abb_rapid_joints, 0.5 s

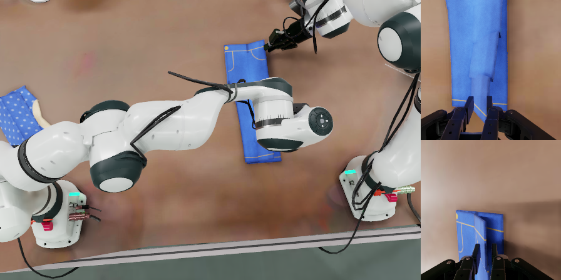R joints 18 28 -1 -125 78 136 -48, 510 -254 49, 1 69 -73, -2 -73 -69, 20. L joints -74 61 -18 -54 24 104 -91, 126 -210 97, 13 14 -98, -1 -99 -14, 20. Camera -153 14 1202, 27 -2 -96, -8 -100 -1
T_ROB_R: MoveAbsJ [17.6,28.1,-1.3,-124.7,78.0,136.3,-48.2], vmax, fine, tool0;
T_ROB_R: g_MoveTo 20.1;
T_ROB_L: MoveAbsJ [-74.1,60.7,-18.3,-54.1,24.0,104.1,-90.8], vmax, fine, tool0;
T_ROB_L: g_MoveTo 20.1;

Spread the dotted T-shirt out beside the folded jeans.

T_ROB_R: MoveAbsJ [17.3,22.8,-2.4,-126.5,74.2,134.1,-45.7], vmax, fine, tool0;
T_ROB_R: g_MoveTo 38.2;
T_ROB_L: MoveAbsJ [-73.6,57.3,-19.1,-53.7,23.1,100.4,-90.0], vmax, fine, tool0;
T_ROB_L: g_MoveTo 38.7;
